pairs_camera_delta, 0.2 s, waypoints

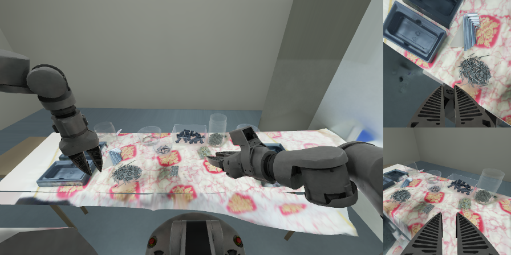R 82 108 563, -41 10 91, 86 -28 42, 32. L -362 159 577, 0 83 55, 83 -31 47, 23. Base. Camera 557, 0 -84 -54

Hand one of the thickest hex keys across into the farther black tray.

R: position x=+0 y=+0 z=+0 rotation rx=+0.4 ry=+0.2 rz=+0.6 grip=-1 | L: position x=+0 y=+0 z=+0 rotation rx=+0.0 ry=+0.0 rz=+0.2 grip=-1 | base forward=+20 left=-3 turn_left=+0.2
